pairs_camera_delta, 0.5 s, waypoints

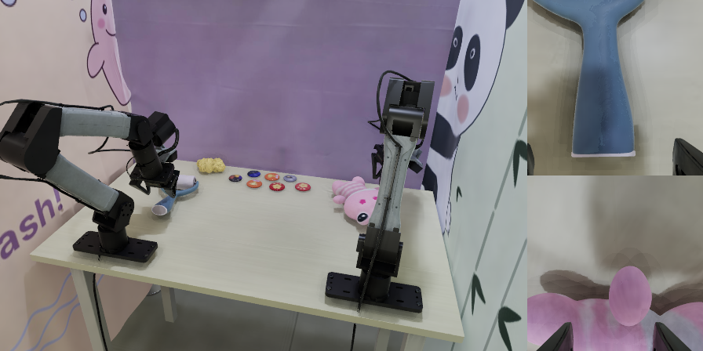R 343 11 1214, -23 81 54, 20 59 -78, 43. L -286 45 1141, 7 66 75, 97 12 -19, 73. Camera 666, 1 -88 -48

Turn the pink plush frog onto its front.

R: position x=-4 y=+40 z=+14 rotation rx=-2.0 ry=+0.3 rz=+0.2 grip=-1 | L: position x=-1 y=+37 z=+22 rotation rx=-0.7 ry=-0.1 rz=+0.1 grip=-1
